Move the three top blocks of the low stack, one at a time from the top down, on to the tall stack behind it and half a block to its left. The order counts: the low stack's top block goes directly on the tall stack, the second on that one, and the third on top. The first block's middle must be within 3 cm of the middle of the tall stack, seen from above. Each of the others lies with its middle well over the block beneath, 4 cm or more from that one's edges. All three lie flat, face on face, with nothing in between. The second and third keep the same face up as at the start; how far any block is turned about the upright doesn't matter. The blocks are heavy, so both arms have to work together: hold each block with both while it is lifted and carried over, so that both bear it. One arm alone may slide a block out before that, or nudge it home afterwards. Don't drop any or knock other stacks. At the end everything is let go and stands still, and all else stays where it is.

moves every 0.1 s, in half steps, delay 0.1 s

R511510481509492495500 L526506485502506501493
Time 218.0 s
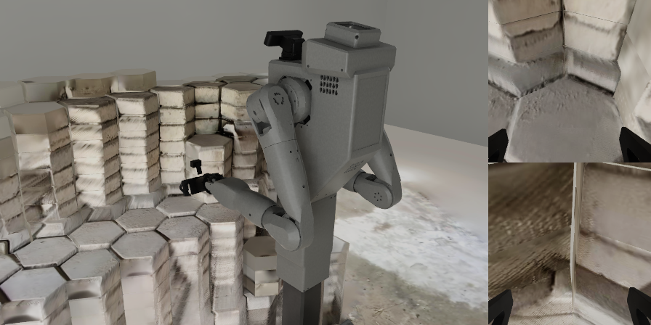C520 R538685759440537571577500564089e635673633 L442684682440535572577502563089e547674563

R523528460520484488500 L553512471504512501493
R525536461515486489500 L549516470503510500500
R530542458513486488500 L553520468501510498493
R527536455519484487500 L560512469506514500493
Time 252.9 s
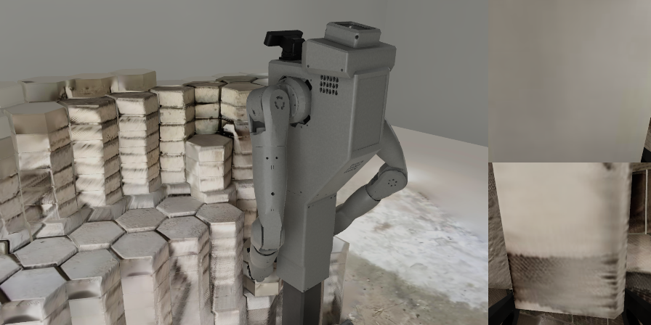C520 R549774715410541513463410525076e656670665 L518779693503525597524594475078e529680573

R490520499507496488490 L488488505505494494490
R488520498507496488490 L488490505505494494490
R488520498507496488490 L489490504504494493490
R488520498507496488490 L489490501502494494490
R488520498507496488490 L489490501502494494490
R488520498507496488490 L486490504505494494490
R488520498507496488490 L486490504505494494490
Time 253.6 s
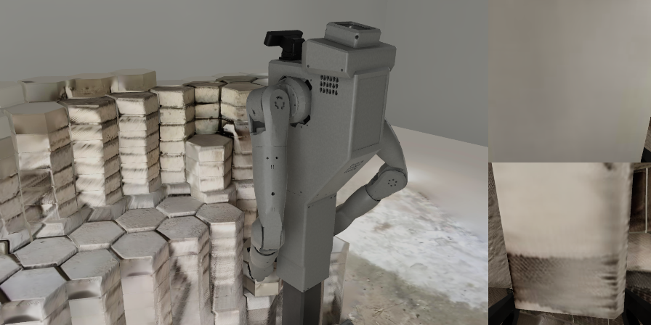C520 R549774715410541513463410525076e656670665 L518778693503526597524594474078e529680573

R488520498507496488490 L486490504505494494490
R488520498507496488490 L490490502504496493490
R488520498507496488490 L489490501504496493490
R488520498507496488490 L489492501504494493490
R488520498507496488490 L489492501502494494490
R488520498507496488490 L489490501504494495490
R493518502505498494516 L487490503505494494490
R498518506501500498516 L486490504505494494490
R499516504503500500514 L487490503502494494490
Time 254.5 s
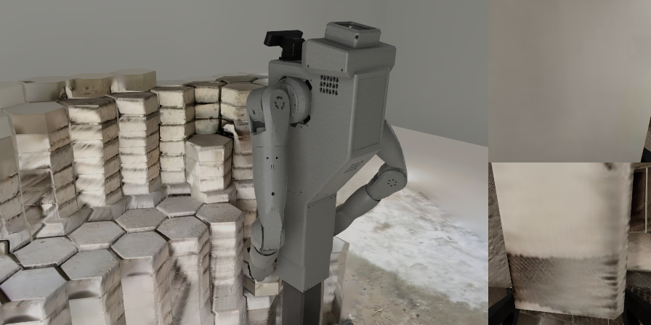C520 R549775717410540515464410525081e655670665 L518778693503526597524594474078e529680573

R507516485 L489492501502494494490
R517526464499492492500 L487490503504494495490
R520532457498492490500 L486492504505496497490
R516528459498492490500 L487492503503496497490
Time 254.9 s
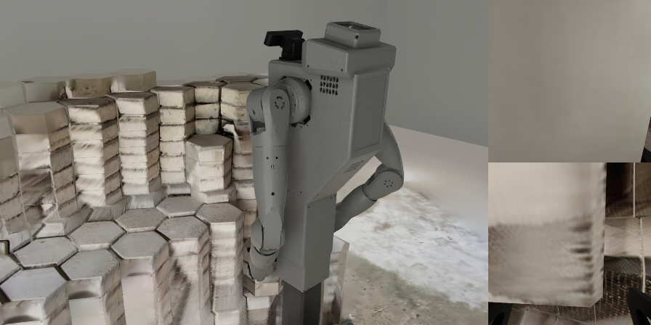C520 R546772723409536518469408524089e653672667 L518778693503526597526593474078e529680573

R516528459498492490500 L490492499503496497490
R515528460499492492500 L490492499503496497490
R513522469498494493500 L487492503504494498490
R509512484 L487492503504494498490
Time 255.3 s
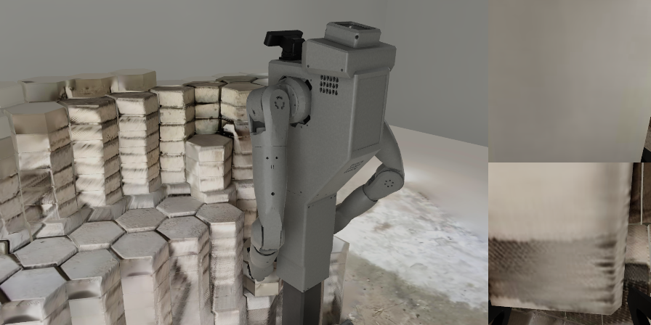C520 R548775719409539516466409524089e653671666 L518778693503526597526593474078e529680573

R502504494 L489492504504496498490
L487492503503496497490
L489492501503494497490
L490494499503494497490
L489492504505494497490
L486490504504494498490
L487492503504496498490
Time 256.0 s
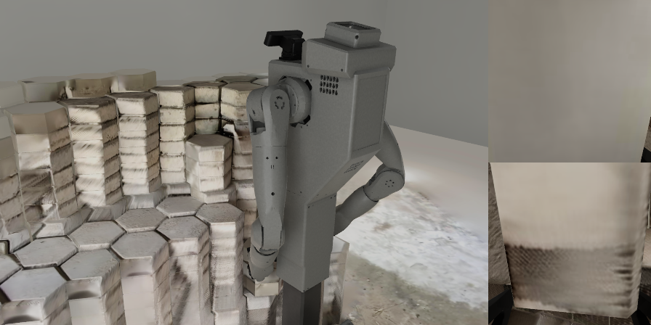C520 R549776717410540515464410524089e653671666 L518778693503526597526593474078e529680573

L487492503503496497490
L487492503503496497490
L489492501503496497490
L487492503503496497490
R497498500505500507500 L487492503503494497490
R494496500510502513500 L489492501503494497490
R494498500511504515500 L487492503504494498490
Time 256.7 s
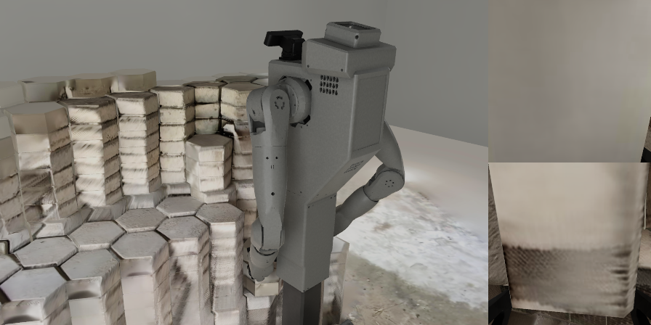C520 R549775717408537515467408522089e653671666 L518778693503526597526593474078e529680573

R492500501511504515500 L486492504504496498490
R482500500508504509500 L486490504504494498490
R477502502505502504500 L489492501503494497490
R476500501503502503500 L489492501503496497490
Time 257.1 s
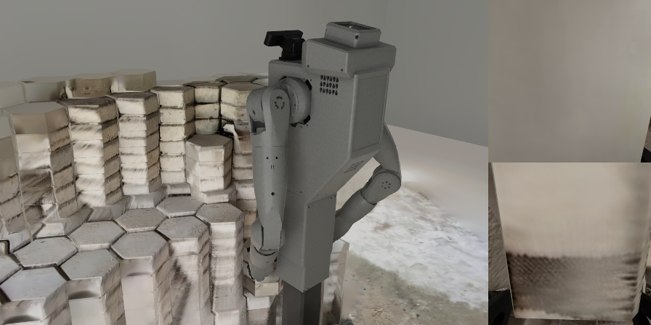C520 R547776717406529519474405517089e649673665 L518778693503526597526593474078e529680573

R485498503 L486492504504494498490
R487500503502502504500 L488492505504494498490
R489502501 L487492503504494498490
R484502500503500503500 L487492500503494497490
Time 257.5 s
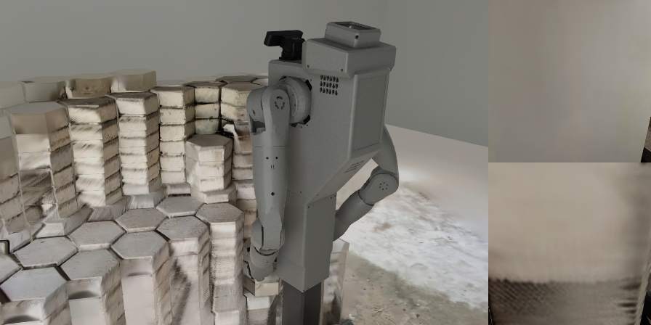C520 R544776717406527520476404516089e647674665 L518778693503526597526593474078e529680573

R480500502 L487492500503494497490
R485498503 L487492503504496498490
R492498504502502501460 L485492506504494498490
R500500503502502501460 L487492503504494498490
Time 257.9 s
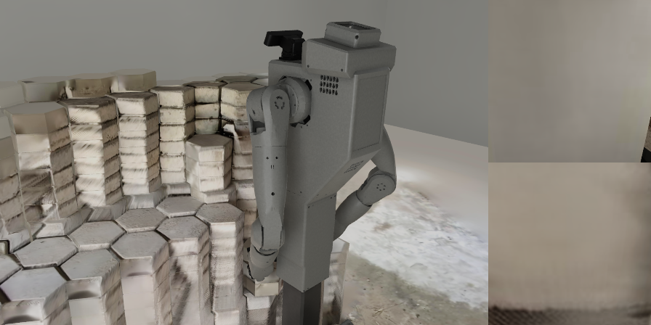C520 R541776717405526520477404515082e645675665 L518778693503526597526593474078e529680573

R502500501502500501460 L490492502503494497490
R499498502502500501460 L489492501504496498490
R499496502502500501460 L487492503504496498490
R502498501502500501460 L487492503504494498490
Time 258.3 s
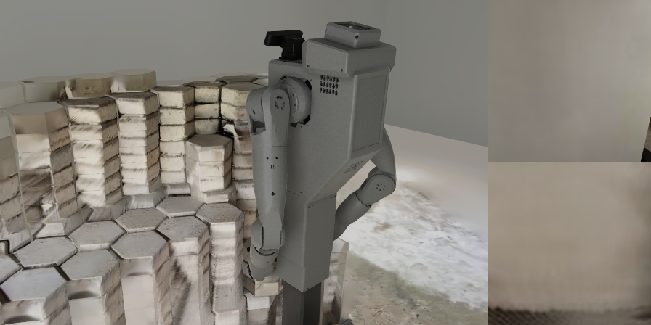C520 R541776717406526520477404515073e645675665 L518778693503526597526593474078e529680573

R502498501 L490492499504494495490
L490492502504496495490
L487492503503496497490
L489492504503496497490
L490494499504494495490
L489492501504494495490
L490492502503496497490
L489492501503496497490
L489492504504496495490
L489492504504494495490
L490492502504496495490
L490492499504496495490
L489492501503496497490
L490494499503494497490
R499496502 L489488501504496495490
R499492502 L487484503505496497490
R499490502 L486480504504496498490
R497488500 L488478505506496500490
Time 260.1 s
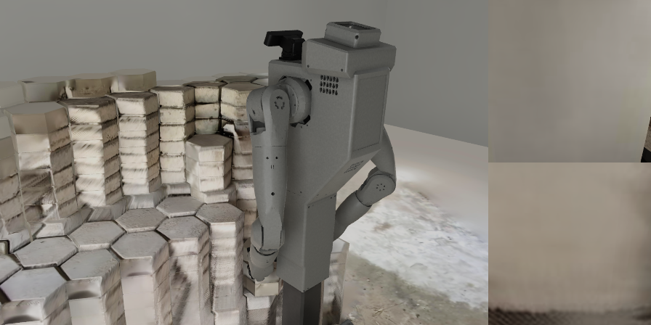C520 R541776716406526521477404515073e645675665 L518778693503526596526593474078e529680572

R499486502502500504490 L486474507507494501490
R499484502 L486472507507496501490
R499480504 L487468510510496501490
R496478505 L488468511510498501490
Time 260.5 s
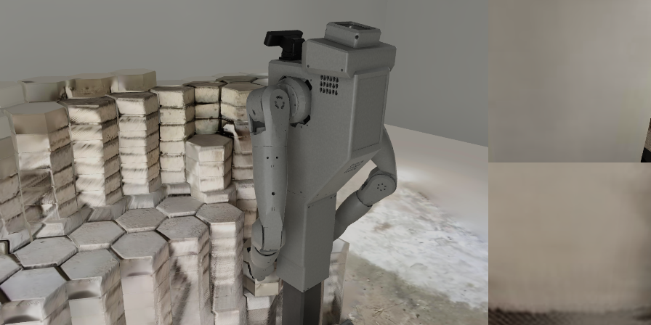C520 R541776715406526521477404516073e645675665 L518778691502528596526593473078e529679571

R496476507503500505490 L490466512510498501490
R497474510505500507490 L490462515510498503490
R497468513505500507490 L490456518512498502490
R497462516506500508490 L489450522513498503490
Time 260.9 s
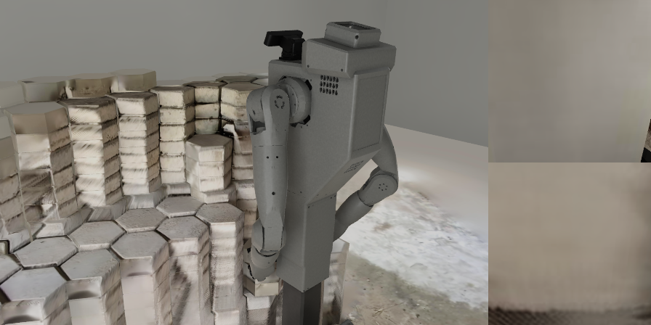C520 R542775713406527520476404517073e647674664 L518778689502529596527592472078e529679568

R495456519507500511490 L485444527515498504490
R494452523508502512490 L484440528515500507490
R491446529510502513490 L482434534516500509490
R489440535511502515490 L478430539519498508490
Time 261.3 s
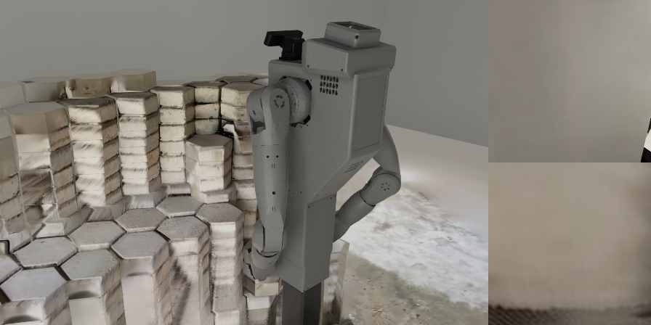C520 R543775711406529519475405518074e649673662 L519777687502531595527591470078e530678565

R486440538511502515490 L477428543521498510490
R485440542513502516490 L474428546521498510490
R483440546514504517490 L473430548522498508490
R481442547514504517490 L472432549522496508490
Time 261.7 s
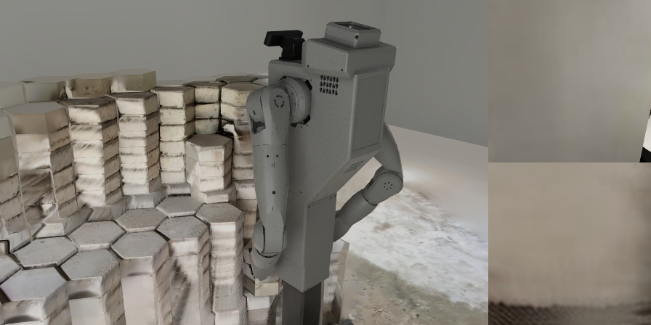C520 R544774709406530518474405519074e651672662 L520776686503532595526591469077e530677563

R481444547513504516490 L474434549522496508490
R481446547513504516490 L474434549522496508490
R481446547514504517490 L473434548522496508490
R481446547514504517490 L472434549522496508490
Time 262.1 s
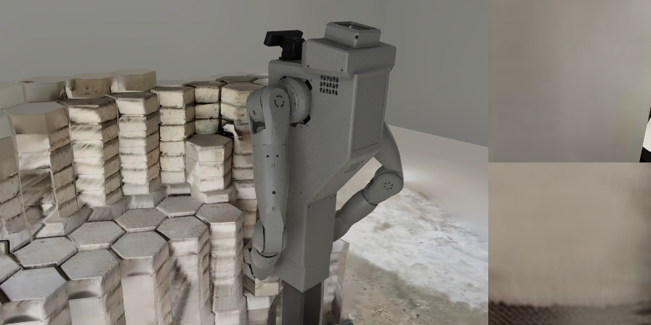C520 R543774709406530518473405519074e651672661 L520776686503532595526591469077e530677563

R484450544513504516490 L473436548522496508490
R486458538508504512490 L476440545520496507490
R487464534505504512490 L475444542519498505490
R487468531505504512490 L475446539519498505490
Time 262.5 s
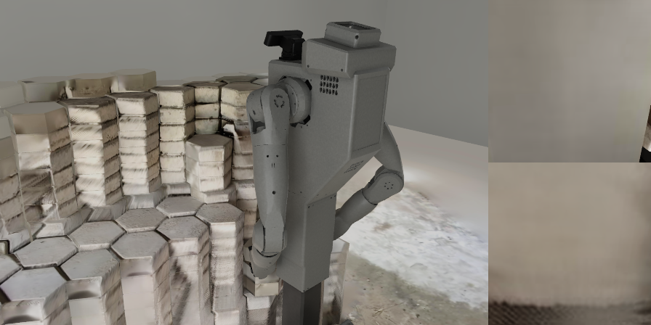C520 R543771711406528518475404515074e651672662 L520774687502530595526592471077e530677563

R487470528505506512490 L473448538518498507490
R488470527504506511490 L475450536518498507490
R489470525504504511490 L475450536518498507490
R489472525505504509490 L475448536518498507490
R489470525504504511490 L475450536518498507490
R489470525504504511490 L476450535518498507490
R489472525504506511490 L478448536518498507490
R489472525504506511490 L476450535518498507490
R489470525505504509490 L475450536518498507490
R489470525505504509490 L476450538518498507490
R488472527504506511490 L476450535518498507490
R489472525504506511490 L476450535516498506490
